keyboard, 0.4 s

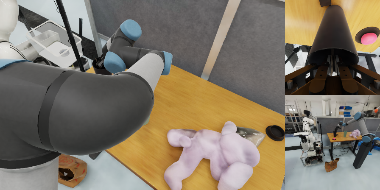R -204 598 643, -57 78 25, -40 0 -91, 8. Camera 760, 0 80 60, 100 1 0

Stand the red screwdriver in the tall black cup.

> z15
